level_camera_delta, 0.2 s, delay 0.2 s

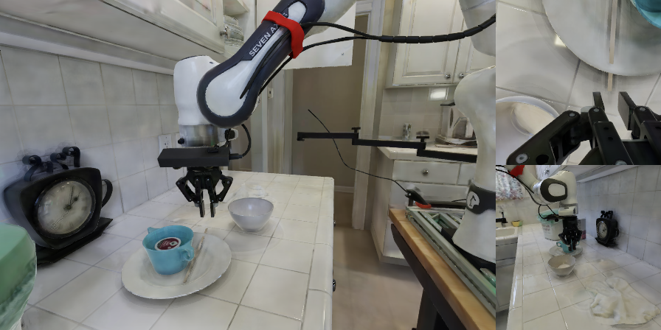R -104 249 548, 2 100 7, -100 2 6, 22. Camera 324, -1 24 97, 100 2 0

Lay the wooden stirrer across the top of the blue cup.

R493534502500500502499
